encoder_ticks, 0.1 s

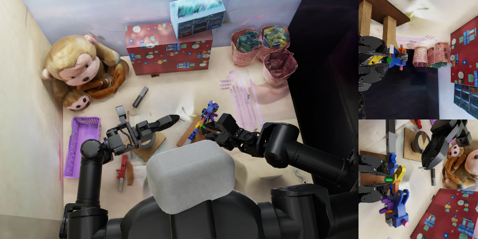R joints -18 -67 48 -134 -57 35 -13, 380 -107 152, 53 52 -67, 73 -69 5, 14. L joints -8 19 -6 -85 99 65 -3, 425 1 177, 35 -93 -13, 1 -14 99, 13. Camera 6 15 1266, 35 -2 -93, -10 -99 -2
1844,1287,2589,524,1394,2441,1899,14,1953,2268,1984,1081,3179,2792,2015,13

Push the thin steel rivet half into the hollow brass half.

1844,1287,2589,524,1394,2441,1899,0,1893,2266,1934,1167,3173,2803,1991,0
